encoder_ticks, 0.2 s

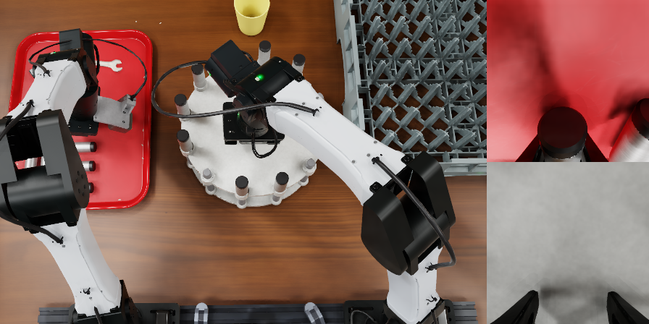R joints 39 118 101 -64 1 37, 332 20 118, 11 8 -99, 2 -100 -8, 47. L joints 10 124 86 -50 -18 98, 393 368 22, -3 31 -95, -100 -2 2, 22. Camera 27 36 915, 30 -1 -95, -1 -100 0
2497,3389,3193,1316,2061,2475,47,2159,3464,3032,1476,1841,3164,22

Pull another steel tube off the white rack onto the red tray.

2493,3416,3166,1321,2060,2474,48,2158,3464,3032,1476,1841,3165,9
